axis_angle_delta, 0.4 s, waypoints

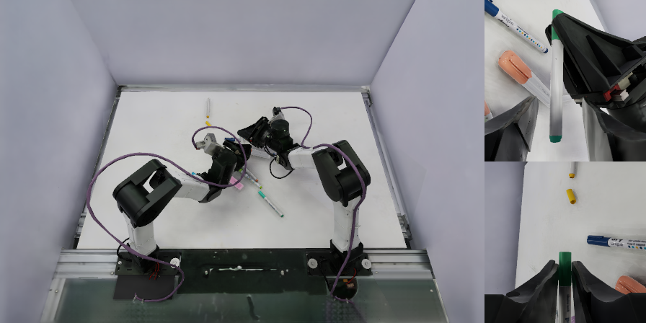R 456 2 93, 72 63 -29, 9 -50 -86, 11. L 376 3 94, 92 -25 -29, 13 -50 85, 47. Camera -164 13 954, 50 -1 -87, 0 -100 1

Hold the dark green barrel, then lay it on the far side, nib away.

right gripper: 0.0
left position: 0.0 0.0 0.0; rotation: 0.07 0.99 0.15 0.1; gripper: 0.4
